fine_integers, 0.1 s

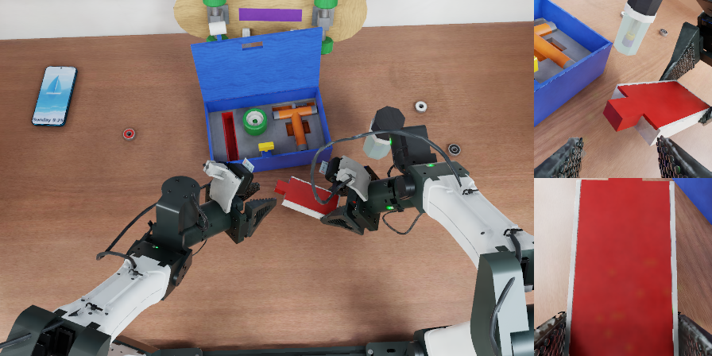R 279 -99 89, 8 74 -67, 93 -30 -22, 57. L 292 31 125, 48 -79 -39, -73 -60 31, 46. Camera 23 20 891, 37 0 -93, -3 -100 -1
27903,-9857,8939,-20140,-13220,-6814,5701,29176,3111,12467,20412,-7179,11031,4611

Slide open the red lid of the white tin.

27739,-9923,6053,-19335,-16470,-6266,1606,28743,3411,11860,19247,-10681,10602,5070
